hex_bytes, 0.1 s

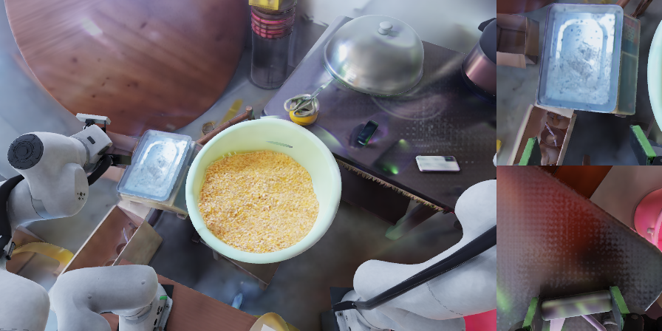R 837 914 388, 0 100 0, 13 0 -99, 68. L -427 726 464, -1 87 49, 100 2 -2, 87. Camera 1528, -1 85 52, 100 1 0

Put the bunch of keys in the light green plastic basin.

800801798800800800AE8800800800800800800015
